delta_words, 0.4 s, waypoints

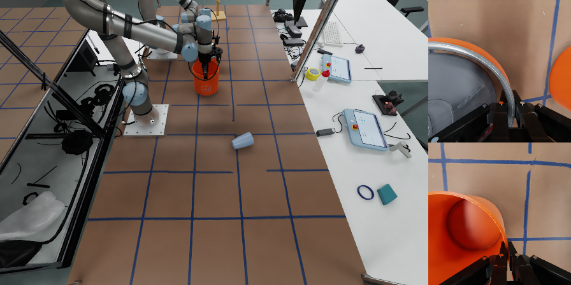R -56 746 907, -1 100 -5, 2 -5 -100, 4. L -63 850 1200, 0 95 -32, 1 -32 -95, 10. Camera 911, 0 87 50, 100 0 0

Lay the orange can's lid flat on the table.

R left 1 down 7 near 8 tipaway 3 close 4 L down 4 near 4 tipaway 0 close 10
